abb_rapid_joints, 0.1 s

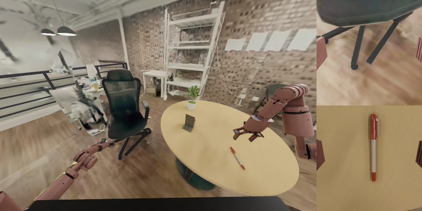R joints -70 37 126 -111 67 143 27, 413 -529 138, 10 -2 -100, -16 -99 0, 81. L joints -82 -98 95 -100 20 43 -26, 589 444 -106, 76 1 -65, 0 -100 -2, 81. Torso joints 0. Base. Camera 54 1 611, 86 -1 -52, -1 -100 0
T_ROB_R: MoveAbsJ [-69.9,37.5,125.8,-110.5,66.9,143.4,27.0], vmax, fine, tool0;
T_ROB_R: g_MoveTo 81.3;
T_ROB_L: MoveAbsJ [-81.9,-97.9,95.1,-100.0,19.9,43.4,-25.6], vmax, fine, tool0;
T_ROB_L: g_MoveTo 80.9;
Set_torso [0.0];
Set_base [0.0,0.0,0.0];

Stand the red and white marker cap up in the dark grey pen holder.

Set_base [3.4,-1.2,0.3];
